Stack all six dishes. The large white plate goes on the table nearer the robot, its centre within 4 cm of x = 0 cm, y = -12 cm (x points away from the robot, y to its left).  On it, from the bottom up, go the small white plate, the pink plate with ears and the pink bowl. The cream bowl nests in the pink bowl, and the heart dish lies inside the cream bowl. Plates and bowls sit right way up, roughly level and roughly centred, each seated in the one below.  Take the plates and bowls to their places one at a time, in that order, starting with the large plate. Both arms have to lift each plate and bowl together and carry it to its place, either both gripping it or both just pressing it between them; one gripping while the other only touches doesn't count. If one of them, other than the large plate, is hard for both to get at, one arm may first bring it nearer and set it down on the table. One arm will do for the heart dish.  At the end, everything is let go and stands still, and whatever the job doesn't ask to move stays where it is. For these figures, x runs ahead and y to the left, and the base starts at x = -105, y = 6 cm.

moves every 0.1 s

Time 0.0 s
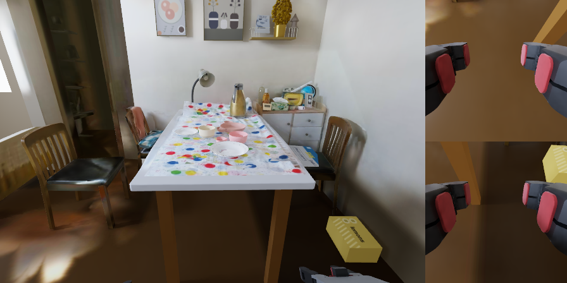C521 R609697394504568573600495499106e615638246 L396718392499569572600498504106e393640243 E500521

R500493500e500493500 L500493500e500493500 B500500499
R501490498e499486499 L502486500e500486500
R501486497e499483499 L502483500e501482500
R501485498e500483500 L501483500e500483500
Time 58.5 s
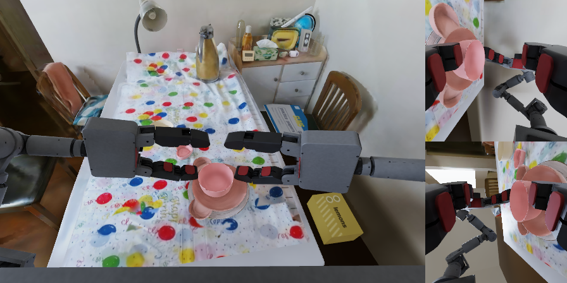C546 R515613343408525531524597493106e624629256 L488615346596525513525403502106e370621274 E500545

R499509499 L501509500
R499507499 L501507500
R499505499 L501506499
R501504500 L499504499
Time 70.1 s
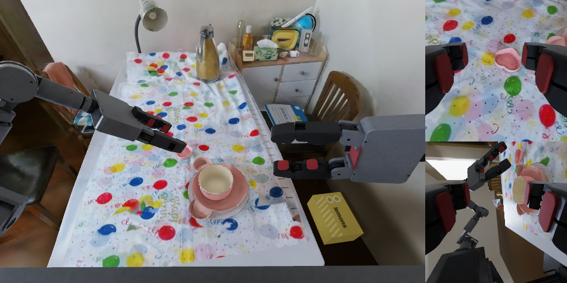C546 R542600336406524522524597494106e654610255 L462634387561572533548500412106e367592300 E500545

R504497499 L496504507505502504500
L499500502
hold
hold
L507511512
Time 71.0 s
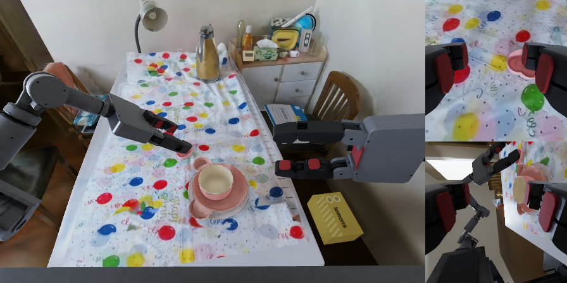C546 R542600336406524522524597494106e654610255 L466644396560572534547503412077e372594302 E500545

L502506502500500500460
L504504497500500500460
L507502493500500500460
L510503491500500500485
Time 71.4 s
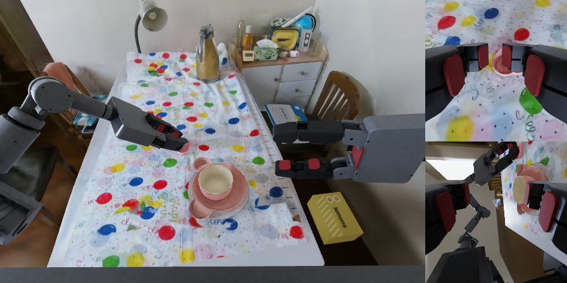C546 R542600336406524522524597494106e654610255 L468646394560572534547503412014e373595301 E500545

L513505490500500500479
L512505494
L510505497
L506503499
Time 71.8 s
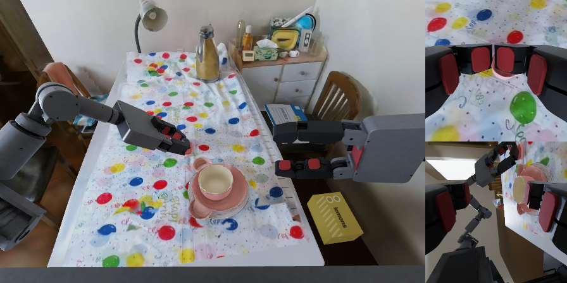C546 R542600336406524522524597494106e654610255 L473647392560572535547503412002e374598300 E500545

L503502500
L501498501
L500494500
L500482500
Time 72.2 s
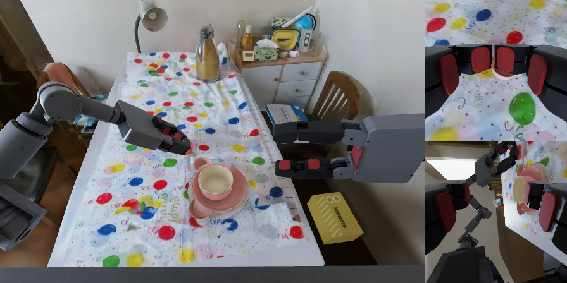C546 R542600336406524522524597494106e654610255 L473646392560572534547503412002e375597301 E500545

L500471500
L500464500
L500460500
L501468500
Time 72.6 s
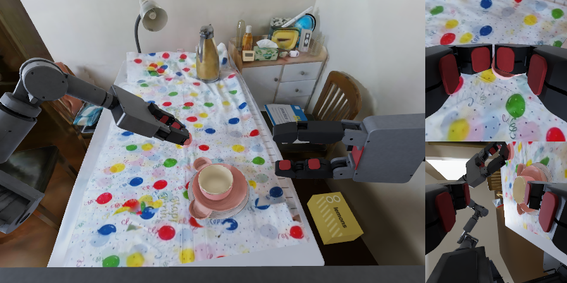C546 R542600336406524522524597494106e654610255 L473632392560572535547504412002e375589305 E500545

L501477500
L501488500
L500497500
hold
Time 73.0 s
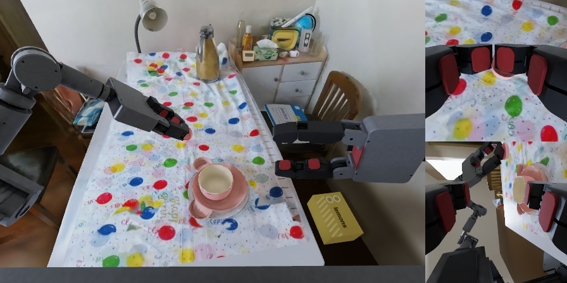C546 R542600336406524522524597494106e654610255 L473627392560572535546504411002e375586306 E500545

hold
L505497494501503500499
L509496488503505500499
L518493476505510501499
L526489466507515501499
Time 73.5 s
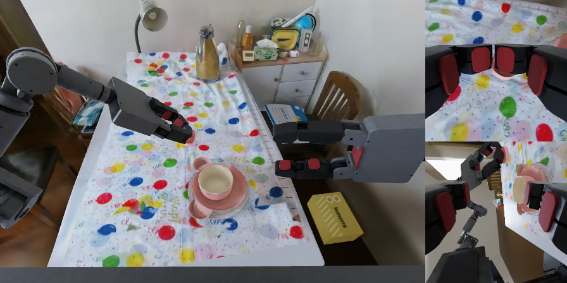C546 R542600336406524522524597494106e654610255 L479625385563571532536509407002e375587306 E500545

L530488459508518502499
L533486455509520502499
L534488455509520501499
L534490456508519501499
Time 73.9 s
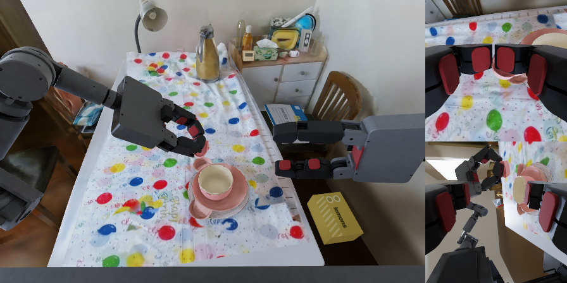C546 R542600336406524522524597494106e654610255 L493620366569569521508522403002e377588306 E500545

L532493457508519502499
L532496457508519502499
L526502466507515501499
L519509474505511501499
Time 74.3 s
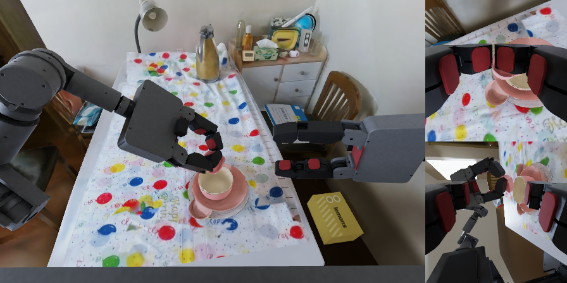C546 R542600336406524522524597494106e654610255 L505619350572569511484532407002e382588307 E500545

L510517485503506501499
L503522495
L501517499
L500511500
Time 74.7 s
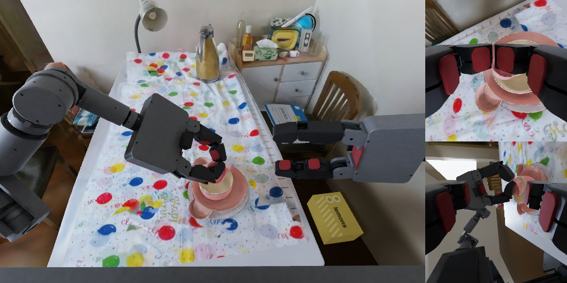C546 R542600336406524522524597494106e654610255 L507627347572569510480534408002e382593305 E500545

L500508500
L500508500
L500504501500501500514
L501500502500501500508
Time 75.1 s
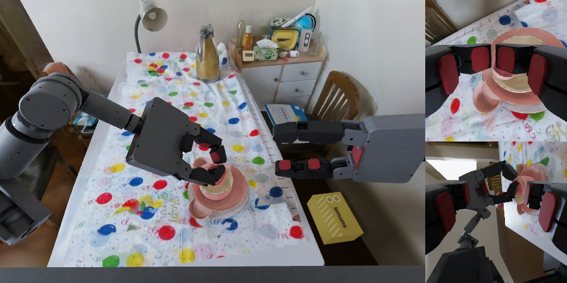C546 R542600336406524522524597494106e654610255 L507629347572569509479534408004e382594305 E500545

L501498502500500500507
L501497502500500499506e503501500
L502494502e504499501
L501492504
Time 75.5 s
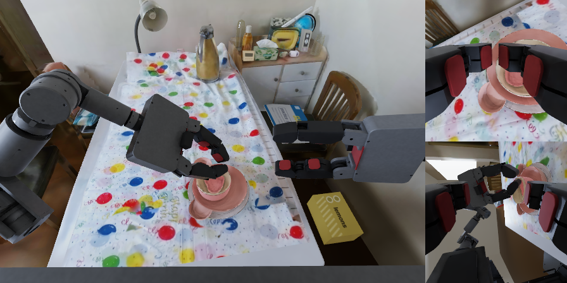C546 R542600336406524522524597494106e654610255 L507627349572568509480534408008e383593305 E500545

L501489504500500501505
L501483504500500500506
L499475503
L498469503
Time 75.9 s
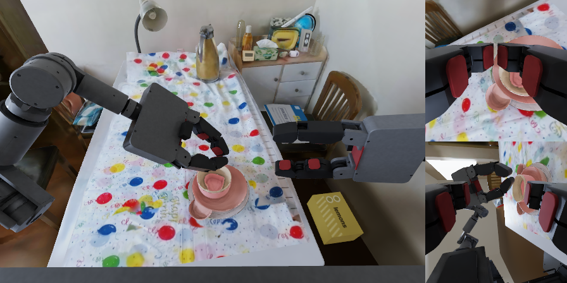C546 R542600336406524522524597494106e654610255 L507619351572568509480534408008e384587308 E500545

L492467502500500500540
L486466501500500500540
L481471499500500500540
L476475499500500500540
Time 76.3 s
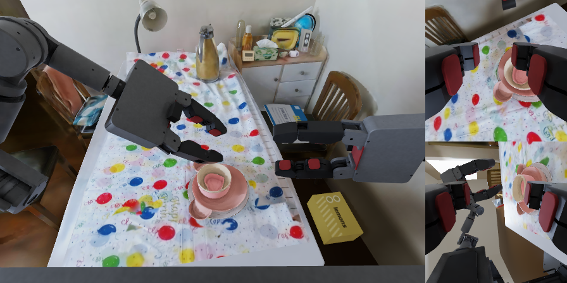C546 R542600336406524522524597494106e654610255 L501606351572568509480534408075e382579310 E500545

L478482499500500500535e496495500
L482489499500500500540e499500499
L491495500500500500508
L499498499
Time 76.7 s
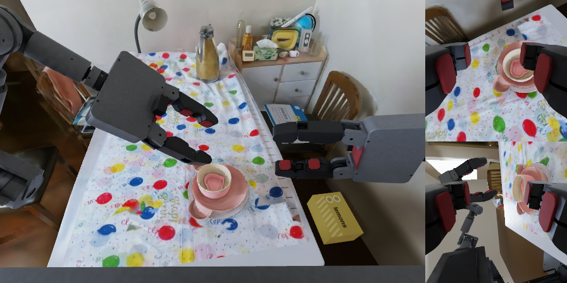C546 R542600336406524522524597494106e654610255 L495602351573568509480534408106e380578310 E500545

hold
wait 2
L499500501498498500500
L499500501495497499500
L499501501488494498500
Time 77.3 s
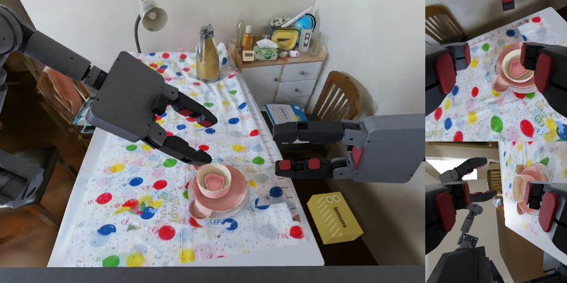C546 R542600336406524522524597494106e654610255 L494602351573568508483528406106e381578310 E500545

L498502502483490497500
L498503503480488496500e507506499
L498503502479488495500e508507499
L498504502478488495500
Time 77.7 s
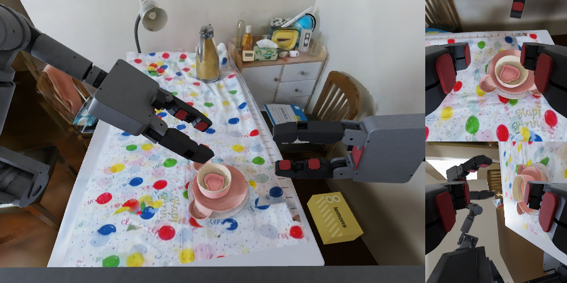C546 R542600336406524522524597494106e654610255 L493603352576565501502500400106e382579310 E500545

L498503502478488496500
L498503502477488496500
L498503502477487495500
L497503503478487495500
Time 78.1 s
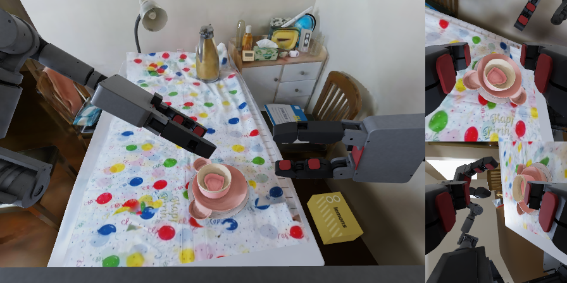C546 R542600336406524522524597494106e654610255 L492605353581559494519465408106e382582309 E500545

L497504502478488496500
L498503503478488496500e502511496
L498503503478487495500e502513495
L497503503478487495500
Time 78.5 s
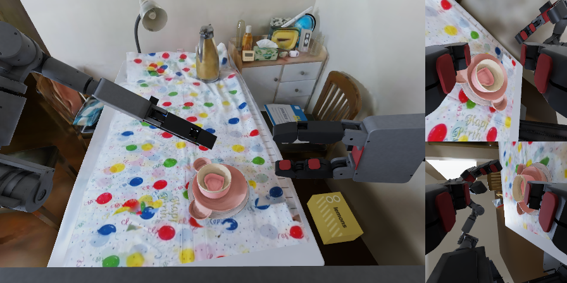C546 R542600336406524522524597494106e654610255 L491606354586551492531436429106e382586307 E500545

L497504502478488496500
L498503502477488496500
L498503503477487495500
L498503503478487495500
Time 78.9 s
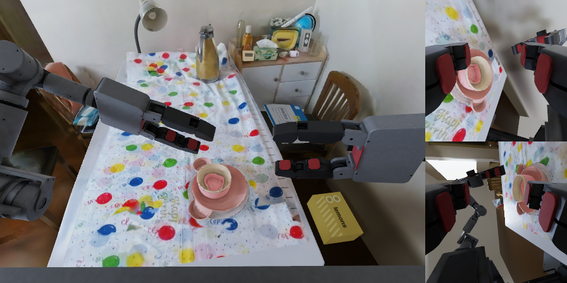C546 R542600336406524522524597494106e654610255 L490607355590543493536417457106e380592304 E500545

L497504502478488496500
L497504503480489496500
L498503503482489496500
L499502501487492497500
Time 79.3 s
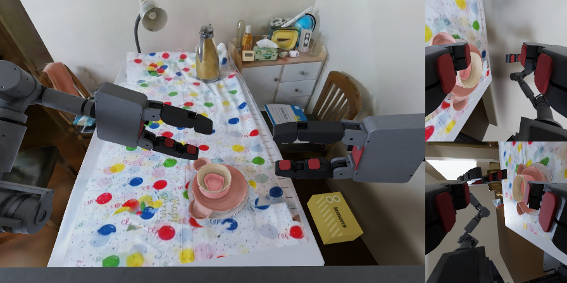C546 R542600336406524522524597494106e654610255 L489609356593536497535407493106e378599300 E500545

L499502501492496498500
L499501501496498500500
hold
hold
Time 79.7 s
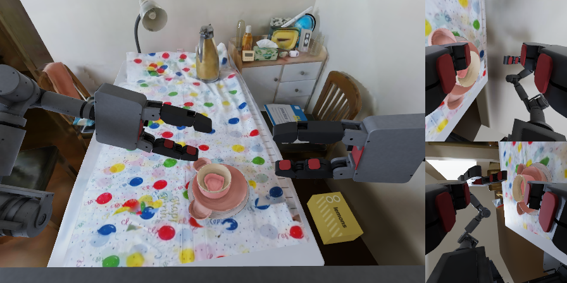C546 R542600336406524522524597494106e654610255 L489609356594534498534406499106e378601298 E500545

hold
hold
L501505500
L502511500
L503517499
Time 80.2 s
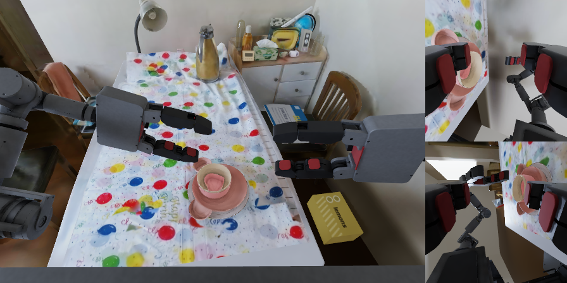C546 R542600336406524522524597494106e654610255 L489612357594535498535406499106e378602297 E500545

L503520498
L503516497
L504510497
L506504496
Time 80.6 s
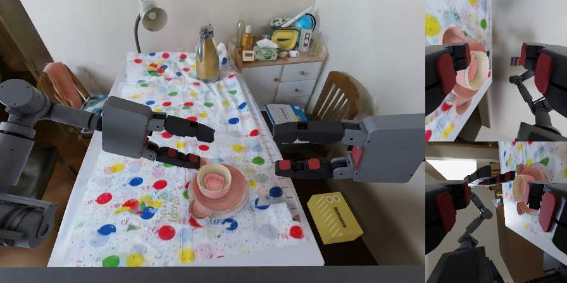C546 R542600336406524522524597494106e654610255 L491618355594535498535406499106e379606295 E500545

L507501495
L507500494
L507500494
L507500495
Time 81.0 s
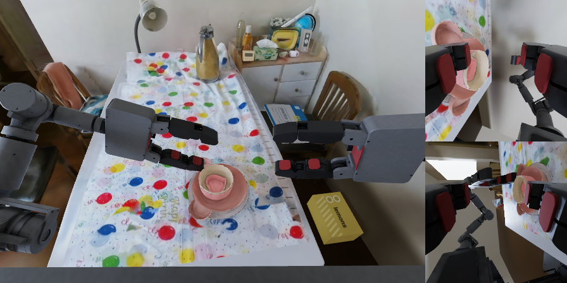C546 R542600336406524522524597494106e654610255 L494618353594535498535406499106e380608294 E500545

L507500495
L505500496
L502500497
L498499502
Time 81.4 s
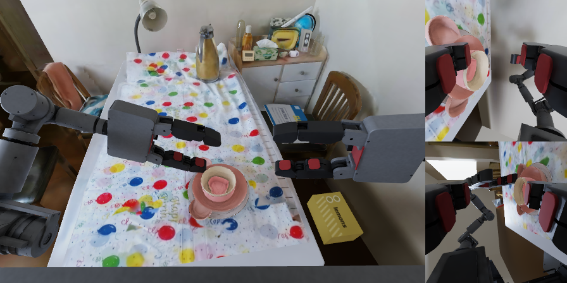C546 R542600336406524522524597494106e654610255 L495618352594535498535406499106e381608294 E500545

L494497505
L491487507
L489478508
L483474507
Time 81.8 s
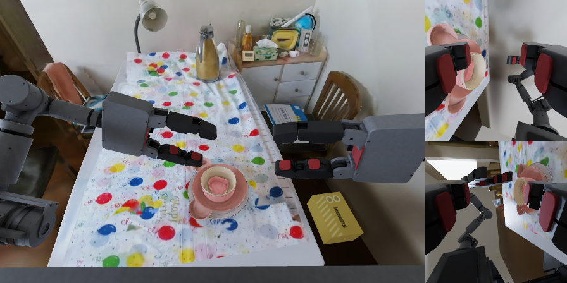C546 R542600336406524522524597494106e654610255 L491612355594535498535406499106e379604296 E500545

L478470505
L472471503
L468471502
L473477501
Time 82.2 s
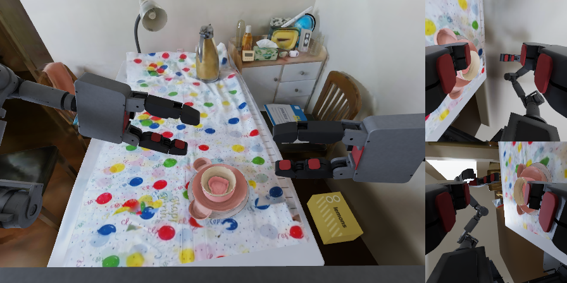C546 R542600336406524522524597494106e654610255 L480600356594535498535406499106e373596300 E500545

L480482500
L490491500
L498498500
hold
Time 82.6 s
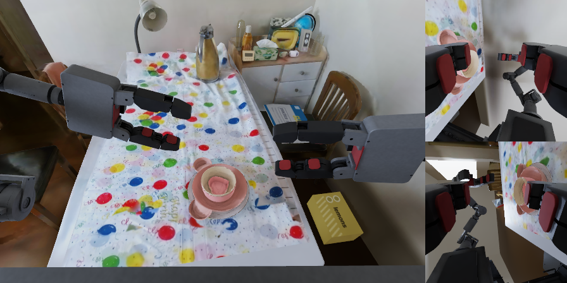C546 R542600336406524522524597494106e654610255 L475597357594535499535406499106e370593300 E500545

hold
hold
hold
hold
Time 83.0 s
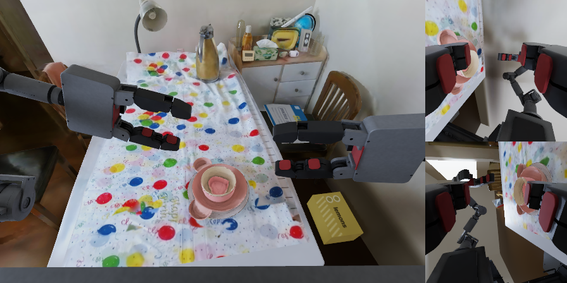C546 R542600336406524522524597494106e654610255 L475597357594535499535406499106e370593300 E500545

hold
hold
hold
hold
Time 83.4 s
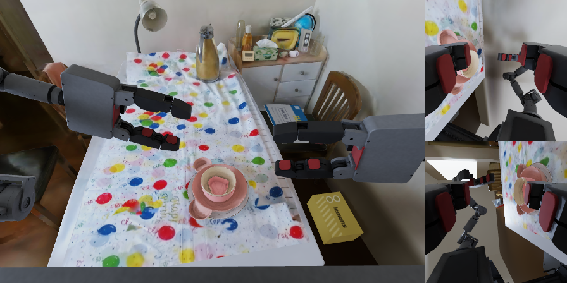C546 R542600336406524522524597494106e654610255 L475597357594535499535406499106e370593300 E500545

hold
hold
hold
hold
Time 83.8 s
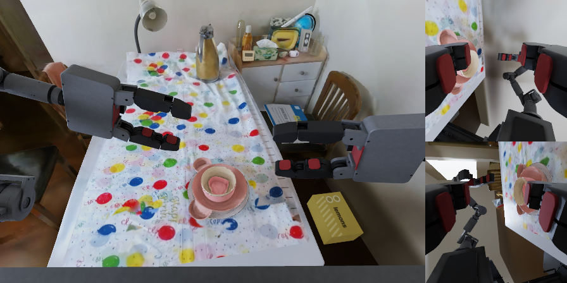C546 R542600336406524522524597494106e654610255 L475597357594535499535406499106e370593300 E500545

done
